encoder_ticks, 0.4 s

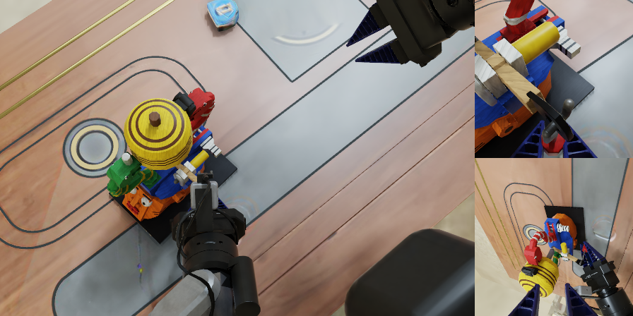R joints -91 -96 38 -93 -121 90 35, 397 -246 364, 40 37 -84, -91 7 -40, 24. L joints -59 56 -60 -130 23 62 29, 435 14 78, 68 -46 -57, -57 -82 -2, 17. Camera 142 183 1201, 26 -21 -94, -63 -78 0
1008,961,2482,991,675,3068,2444,24,1377,2684,1363,567,2315,2756,2382,17

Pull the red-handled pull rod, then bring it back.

1008,961,2482,991,675,3068,2444,23,1404,2671,1345,580,2277,2743,2378,0
